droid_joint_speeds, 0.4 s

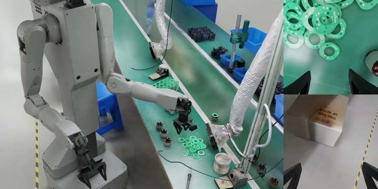R joints 5 -10 1 96 1 -37 0, 603 -291 156, 80 -9 -59, 3 -98 18, 89. L joints 22 -11 35 -71 -103 54 81, 573 361 75, 1 -1 -100, -13 -99 1, 54. Torso joints -151. Base. Camera 1449 -778 1317, -61 56 -56, 67 74 0

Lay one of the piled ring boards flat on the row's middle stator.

[0.00, 0.00, 0.00, 0.00, 0.00, 0.00, 0.00, 0.01, 0.00, 0.00, 0.01, 0.03, 0.02, 0.00, -0.06, 0.40, 0.000, 0.000, 0.000, 0.000]
